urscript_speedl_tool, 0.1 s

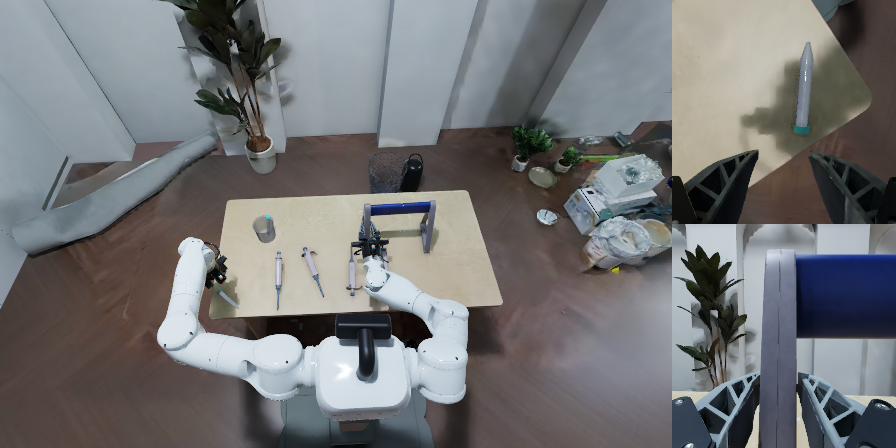R 111 1222 802, -8 -9 99, 100 0 8, 25. L -483 1277 583, -1 100 6, -59 4 -81, 41. Camera 1381, -1 83 55, 100 1 0

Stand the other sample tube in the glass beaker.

speedl(in_tool([0.000, 0.000, 0.000, 0.00, 0.00, 0.00]), a=5) # right
rq_move(184) # right
speedl(in_tool([-0.003, 0.027, 0.004, -0.09, -0.10, 0.14]), a=5) # left
rq_move(116) # left
